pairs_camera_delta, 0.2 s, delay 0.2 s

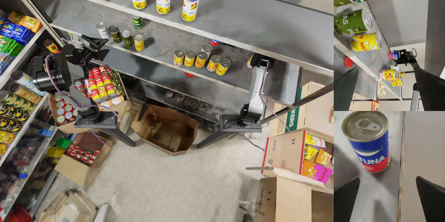R 386 -479 1064, -94 -17 28, 26 -90 34, 87. L -332 -358 887, 49 -80 35, 27 -25 -93, 86. Camera 881, 2 -33 -95

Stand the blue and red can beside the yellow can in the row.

R: position x=-3 y=+1 z=-4 rotation rx=-0.3 ry=-0.7 rz=+0.1 | L: position x=+0 y=+0 z=+0 rotation rx=-0.1 ry=+0.0 rz=+0.0 grip=+1
